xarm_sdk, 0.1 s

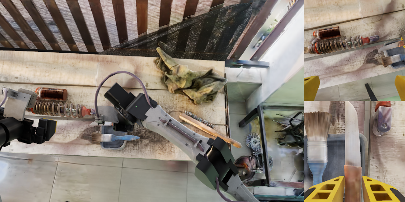R 327 160 79, 6 44 -90, 100 0 6, 21. L 279 368 266, 54 -15 -83, -26 -97 0, 94. Camera 69 18 904, 38 2 -92, 0 -100 -2
right.set_servo_cartesian([326.7, 160.0, 79.5, 176.0, -25.9, 91.7])
right.set_gripper_position(187)
left.set_servo_cartesian([279.1, 367.8, 266.5, 179.9, -34.2, -14.8])
left.set_gripper_position(850)

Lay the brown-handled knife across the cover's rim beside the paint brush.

right.set_servo_cartesian([320.6, 166.1, 88.9, 176.1, -27.6, 92.7])
right.set_gripper_position(0)
left.set_servo_cartesian([279.2, 367.8, 266.5, 179.9, -34.2, -14.9])
